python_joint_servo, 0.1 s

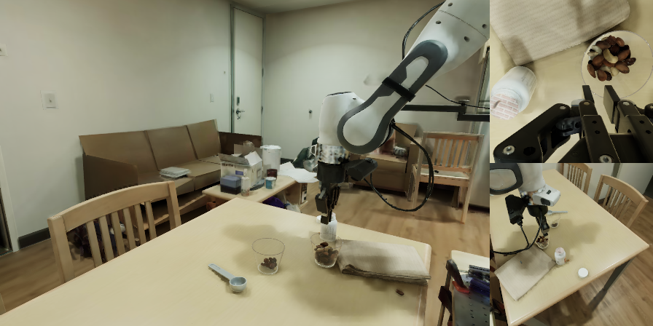R joints -1 -2 -1 -147 1 147 1, 455 -18 119, 2 0 -100, 5 100 0, 18. Camera 226 758 471, 53 -81 -24, -84 -55 0
arm.servo_j([-0.018, -0.029, -0.023, -2.561, 0.009, 2.562, 0.025])
arm.gripper.move(0.018)

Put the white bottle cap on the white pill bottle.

arm.servo_j([-0.057, 0.054, -0.068, -2.428, 0.006, 2.487, -0.074])
arm.gripper.move(0.017)
